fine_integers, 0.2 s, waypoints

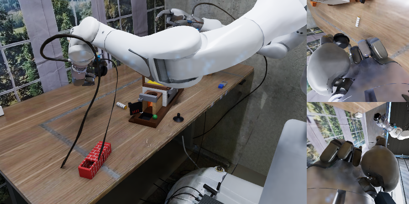R 575 -99 333, 21 87 -45, -92 2 -39, 59, tips -76 -126 231, -76 -199 231, -38 -144 129, -10 -143 128, 2 -156 117. L 630 263 208, -11 -87 -47, 60 32 -73, 55, tips -71 132 224, -71 200 225, -30 148 125, -9 148 127, 6 160 114. Camera -58 863 550, 51 -71 -48, -81 -58 0
57538,-9890,33303,-16217,13124,5489,5912,-7641,-12593,23094,-7599,-19928,23125,-3826,-14364,12869,-1046,-14323,12836,170,-15599,11702,62980,26334,20836,8761,23522,-14594,5531,-7056,13155,22446,-7079,20031,22473,-3027,14838,12455,-905,14820,12702,645,15988,11371

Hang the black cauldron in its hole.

58397,-7629,33732,-15304,12553,5867,5840,-7642,-12592,23094,-7600,-19930,23125,-3831,-14371,12860,-1046,-14324,12835,170,-15600,11701,62394,22726,21591,8796,22736,-15669,4006,-7062,13140,22446,-7078,20031,22473,-3027,14838,12455,-903,14818,12707,643,15993,11367
